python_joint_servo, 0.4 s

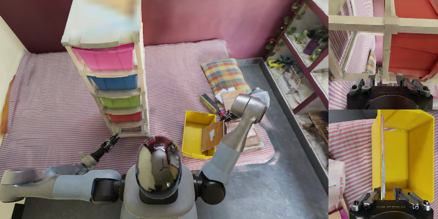R joints -108 -67 0 76 -40 43 62, 449 -429 239, 1 40 -92, 16 90 40, 26. L joints 64 4 33 -109 -146 4 62, 349 270 209, 76 -65 -3, 6 2 100, 42. Camera -111 -1 1313, 52 -3 -86, -1 -100 2
right.servo_j([-1.877, -1.161, 0.000, 1.322, -0.694, 0.743, 1.088])
right.gripper.move(0.026)
left.servo_j([1.111, 0.062, 0.570, -1.900, -2.548, 0.078, 1.087])
left.gripper.move(0.042)

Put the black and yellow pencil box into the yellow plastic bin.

right.servo_j([-1.901, -1.215, -0.062, 1.271, -0.700, 0.606, 1.158])
right.gripper.move(0.037)
left.gripper.move(0.043)
